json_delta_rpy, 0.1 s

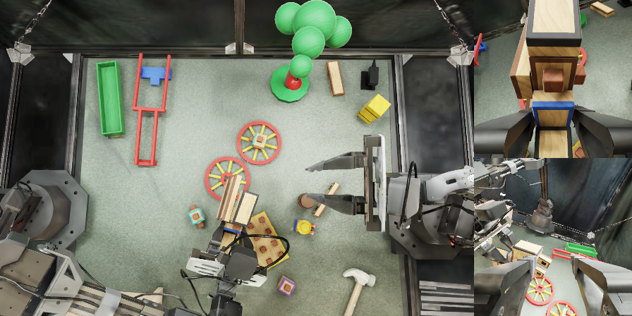R 56 -126 305, -1 97 -24, 95 8 30, 38. L -25 11 141, 83 -13 -54, -27 -95 -19, 31. Camera 14 -3 861, 15 1 -99, 1 -100 0

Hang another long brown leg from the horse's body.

{"right": {"position": {"x": -7.6, "y": -10.3, "z": -23.9}, "rotation": {"roll": -3.9, "pitch": -1.2, "yaw": 5.8}}, "left": {"grip": 0.00}}
